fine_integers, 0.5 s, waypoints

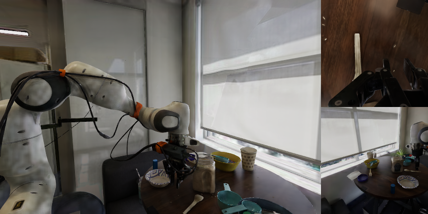R 489 -26 78, -10 -5 -99, -40 92 0, 28. Camera 154 -572 460, 44 89 -8, 90 -44 -1
48888,-2559,7790,6219,-29680,383,2758

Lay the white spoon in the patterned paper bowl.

51526,-9248,7322,6906,-30652,45,2700
